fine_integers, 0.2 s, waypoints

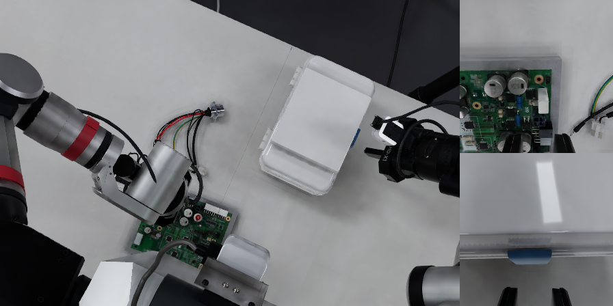R 432 -174 104, 3 66 -75, 100 -6 -1, 25. L 174 156 73, 0 0 -100, 100 5 0, 22. Camera 146 16 1166, 14 6 -99, 41 -91 0
43156,-17376,10420,-18573,-17463,-7006,2452,17424,15568,7278,-21602,-22762,7,2183

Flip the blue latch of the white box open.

42945,-16340,10170,-18258,-17375,-7296,2362,17425,15575,7272,-21608,-22770,-10,2091
